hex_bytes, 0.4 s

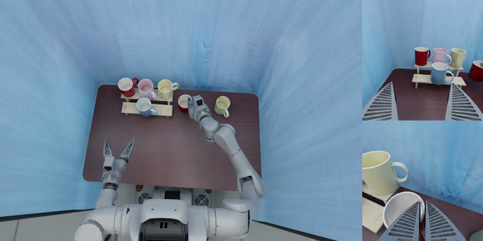R 66 1266 534, -23 65 73, 95 -1 32, 10. L -293 1188 276, 2 37 93, 100 -3 -1, 119. Camera 1412, 1 95 31, 100 -1 0

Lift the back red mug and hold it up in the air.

7B15C96737EF87D804FFF7F38288447E77EE80557E
